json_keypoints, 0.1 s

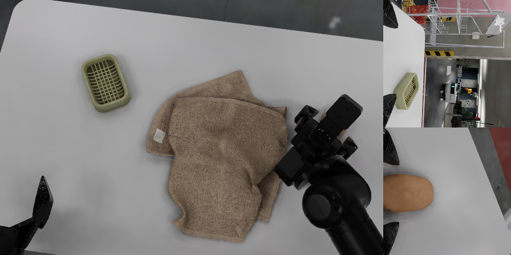R 589 -161 13, 58 -40 -71, -58 -82 0, 82. L 365 462 114, 100 1 -4, 1 -100 2, 92. Camera 207 99 1009, 31 5 -95, 15 -99 0
{"right": {"points": [519.7, -112.8, 97.7, 618.4, -119.6, 12.7, 559.6, -203.2, 12.6]}, "left": {"points": [245.6, 460.1, 118.9, 366.2, 405.5, 114.6, 364.7, 517.9, 112.8]}}

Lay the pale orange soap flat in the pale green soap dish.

{"right": {"points": [520.9, -113.1, 98.4, 607.6, -135.7, 12.9, 572.4, -185.8, 12.3]}}
